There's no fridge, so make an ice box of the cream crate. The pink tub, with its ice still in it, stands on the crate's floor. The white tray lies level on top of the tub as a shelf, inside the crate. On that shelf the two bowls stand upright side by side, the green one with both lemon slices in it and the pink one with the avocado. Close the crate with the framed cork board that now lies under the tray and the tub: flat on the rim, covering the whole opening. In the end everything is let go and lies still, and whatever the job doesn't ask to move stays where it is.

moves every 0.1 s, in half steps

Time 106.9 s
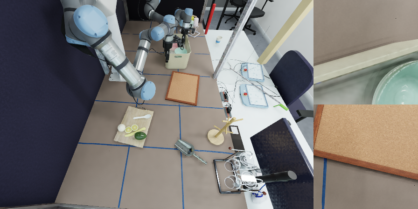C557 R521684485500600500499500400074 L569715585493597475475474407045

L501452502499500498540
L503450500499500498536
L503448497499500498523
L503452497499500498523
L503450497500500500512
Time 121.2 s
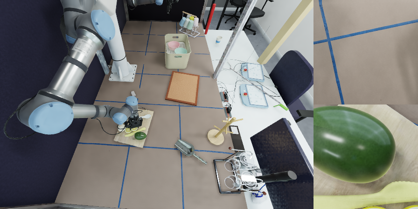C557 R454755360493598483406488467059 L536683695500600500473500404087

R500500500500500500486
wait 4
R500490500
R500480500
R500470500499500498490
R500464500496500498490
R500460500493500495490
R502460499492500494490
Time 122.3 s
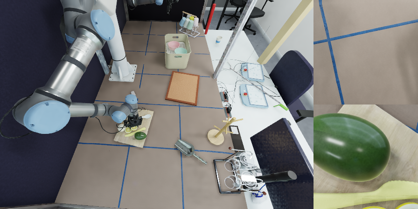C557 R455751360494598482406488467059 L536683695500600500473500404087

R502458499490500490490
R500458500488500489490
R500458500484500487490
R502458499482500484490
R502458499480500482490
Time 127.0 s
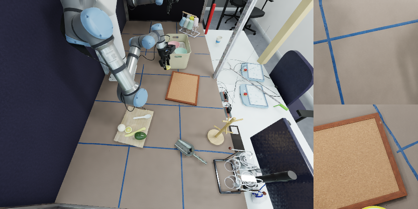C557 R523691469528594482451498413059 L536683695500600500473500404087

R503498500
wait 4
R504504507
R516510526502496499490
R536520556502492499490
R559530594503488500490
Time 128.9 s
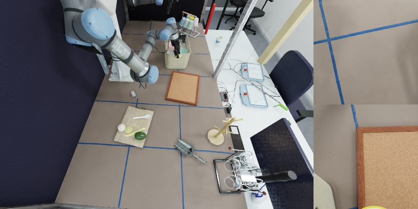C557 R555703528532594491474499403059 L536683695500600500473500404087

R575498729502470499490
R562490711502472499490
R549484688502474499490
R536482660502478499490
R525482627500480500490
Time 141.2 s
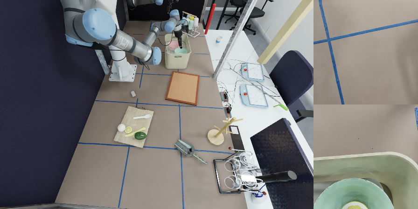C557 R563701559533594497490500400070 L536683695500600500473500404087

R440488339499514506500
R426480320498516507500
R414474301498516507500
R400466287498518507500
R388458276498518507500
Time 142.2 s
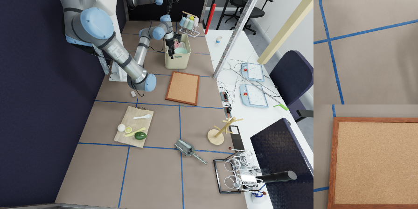C557 R536691503527596491475498403070 L536683695500600500473500404087

R379446312499514506500
R382446322499514506500
R393450342498512504500
R410458369498510504500
R432468405500508503500
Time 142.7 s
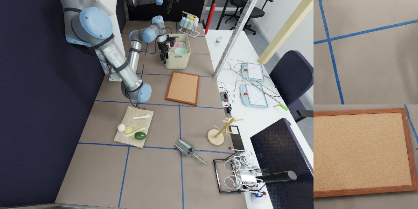C557 R520683479524597489469497405070 L536683695500600500473500404087

R456480438
R474490462
R485496479
R493498488
R496500493
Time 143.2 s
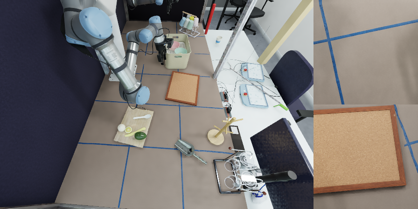C557 R516681473523597489467497406070 L536683695500600500473500404087

R498500494
R499500496
hold
hold
hold
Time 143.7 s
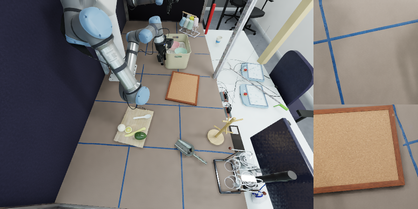C557 R516681472523597489467496406070 L536683695500600500473500404087

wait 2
R497508500
R492526494498502501500
R483554483500504503500
R469590471500506503500
R453626456501510504500
R435660437501514507500
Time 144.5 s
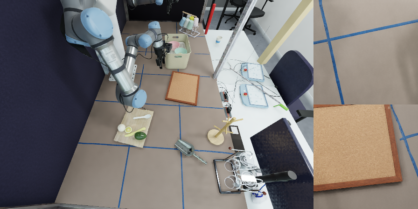C557 R512690469521597488464496407070 L536683695500600500473500404087

R416684417502516509500
R394702393500520510500
R412658412501516507500
R395662392499518508500
R377662370499518508500
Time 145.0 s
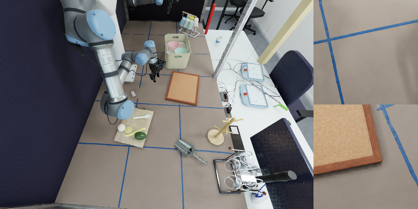C557 R499717455516598487456495410070 L536683695500600500473500404087

R352670339498520510500
R376632366499516508500
R361626345499518508500
R351612325498520507500
R380584358498516507500
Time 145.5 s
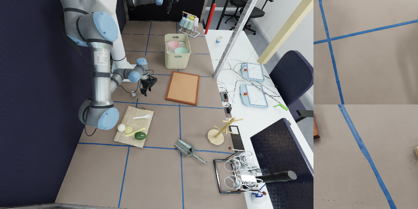C557 R479738433510598485448492415070 L536683695500600500473500404087

R365574334498518507500
R359556316498518507500
R347542292496520508500
R378526331497516505500
R381508324497516505500
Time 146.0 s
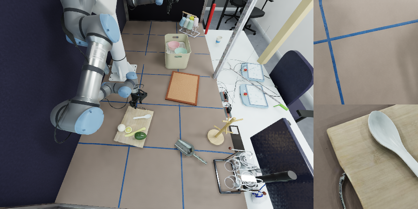C557 R458746406505598483440489421070 L536683695500600500473500404087

R388490323497516505500
R388474317497518505500
R397458318494518505500
R409448334495516504500
R427446355495514504500
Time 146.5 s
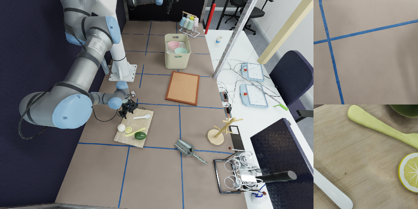C557 R442742380501598481434486427070 L536683695500600500473500404087

R443450384497510503500
R461460415497508503500
R477474447
R487484469
R494492484
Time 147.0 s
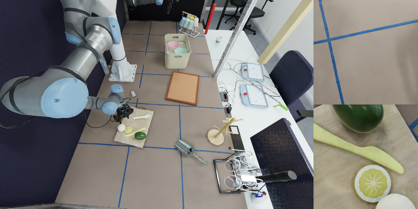C557 R437737368499598479431484430070 L536683695500600500473500404087

R495496491
R496498495
hold
hold
hold
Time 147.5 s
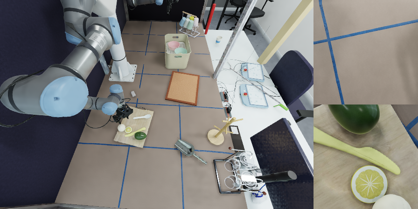C557 R436737367498598479431484430070 L536683695500600500473500404087

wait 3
R506508492504500499500
R511514485510500500500
R516520479514500499500
R519524476517500499500
R521526475519500498500
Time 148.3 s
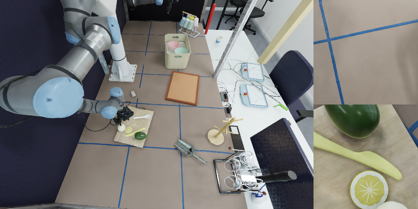C557 R438739364499599484431487429070 L536683695500600500473500404087

R520526473520500499500
R520526473520500499500
R520526473520500499500
R521528475520500499500
R519530476517500499500
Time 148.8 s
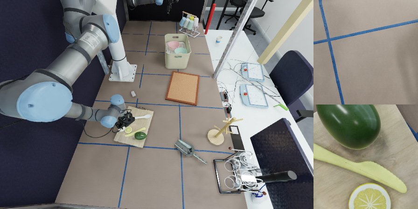C557 R441743359499600493431495428070 L536683695500600500473500404087

R514524483514500499500
R513526487512500498500
R511526491509500498500
R509526495507500499500
R507528499
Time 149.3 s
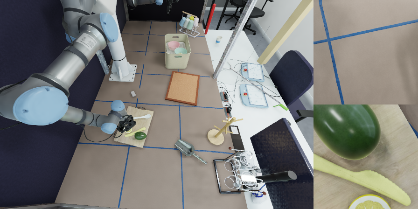C557 R442746357500600499430499428070 L536683695500600500473500404087

R506528501
R504526502
R503524503
R501522504
R501520504
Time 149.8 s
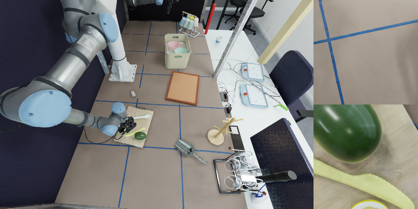C557 R442750356500600500430500428070 L536683695500600500473500404087

R502520506
R502518506
R502516506
R502514506
R502512506
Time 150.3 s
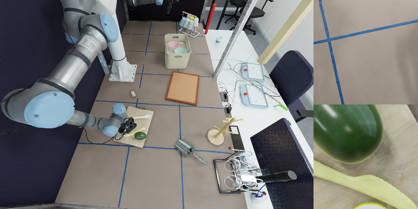C557 R442753356500600500430500428070 L536683695500600500473500404087

R502512506
R502510506
R501510504
R501510504
R501510504
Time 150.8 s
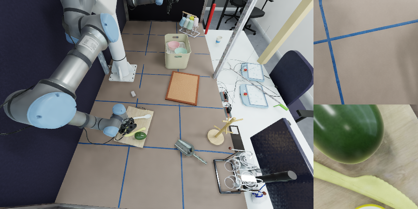C557 R442754356500600500430500428070 L536683695500600500473500404087

R502510506
R502510506
R502510506
R502510506
R502510506
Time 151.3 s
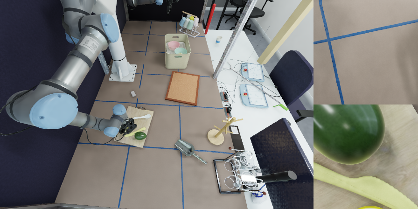C557 R443755356500600500430500428070 L536683695500600500473500404087

R502510506
R502508506
R502506506
R501504504
R501502504
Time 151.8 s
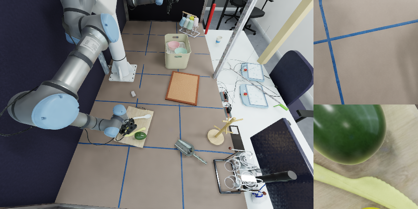C557 R443756356500600500430500428070 L536683695500600500473500404087

R501502504
R501500504
hold
hold
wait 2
R500500500500500500475
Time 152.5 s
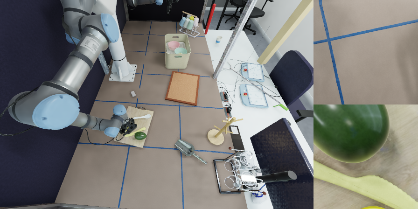C557 R443756357500600500430500428070 L536683695500600500473500404087

R500500500500500500475
R499500498500500500475
hold
R499500498500500500485
R499498498500500500486
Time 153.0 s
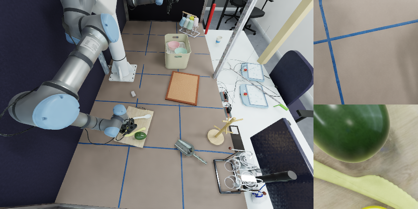C557 R443756357500600500430500428059 L536683695500600500473500404087

R499498498500500500486
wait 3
R499498496
R499490496
R500480497
R502470499
R500464500
R500462500
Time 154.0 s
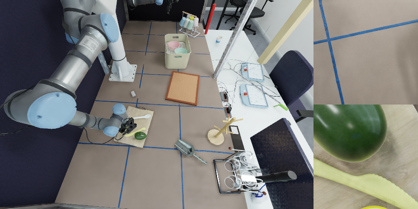C557 R443753357500600500431500428059 L536683695500600500473500404087

R500460500
R500460500
R502460499
R502458499
R500458497
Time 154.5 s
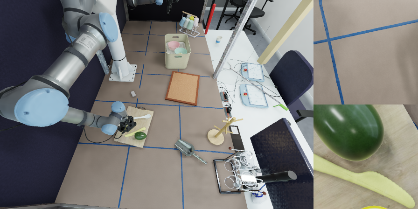C557 R443747357500600500431500428059 L536683695500600500473500404087

R499458498
R499458498
R500470500
R500480500
R500488500
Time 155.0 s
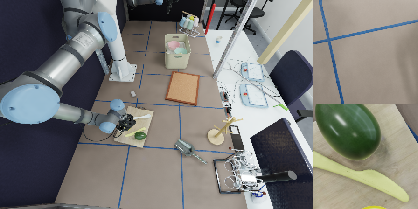C557 R443742357500600500431500428059 L536683695500600500473500404087

R500494500
hold
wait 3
R503502503
R511508517500498500490
R526516538499496498490
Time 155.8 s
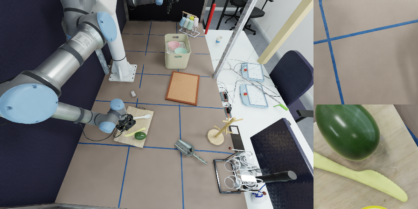C557 R443741357500600500431500428059 L536683695500600500473500404087

R543526568500494497490
R562534597499492496490
R580536626499492496490
R598534653501490494490
R614528676499488493490
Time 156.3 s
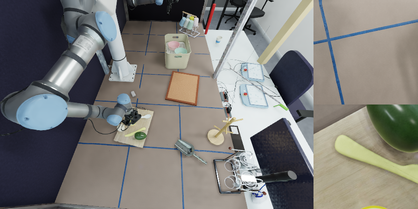C557 R452746372502600499433501425059 L536683695500600500473500404087

R625514695499486493490
R635498710499484493490
R642476722498484491490
R610474674499488493490
R611454678499488493490
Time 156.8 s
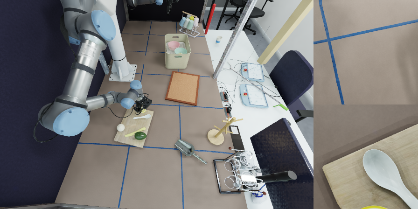C557 R471746401505600499439502421059 L536683695500600500473500404087

R612432680499486493490
R621408693498484491490
R623382702496484493490
R594400655498486494490
R588384650498486494490
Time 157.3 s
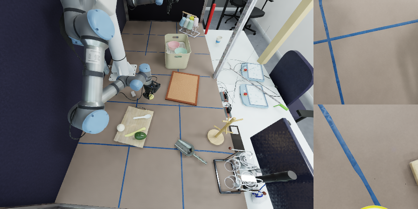C557 R488733428509600498445503416059 L536683695500600500473500404087

R580368641496486493490
R579348643496486493490
R575330638496484493490
R565322626496484493490
R552322610496484493490
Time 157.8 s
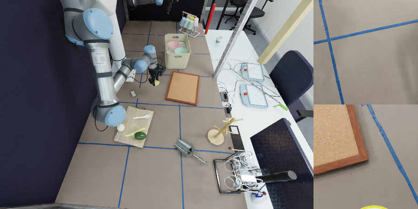C557 R500711448513599496452503412059 L536683695500600500473500404087

R539328592496486493490
R528340575496488493490
R520358559498490494490
R513378547498490494490
R508402535499492496490
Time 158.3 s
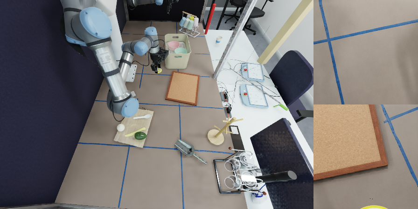C557 R504688459516599496457503410059 L536683695500600500473500404087

R505428525497494497490
R503454516
R503472510
R502486506
R504492505
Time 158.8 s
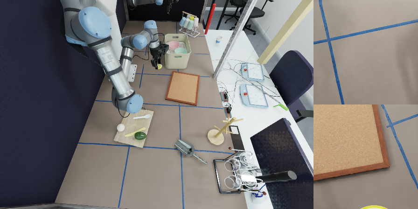C557 R504682461517598495459502409059 L536683695500600500473500404087

R503496503
R503496503
R503498503
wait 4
R504502505
R514508517
R532518536502496499490
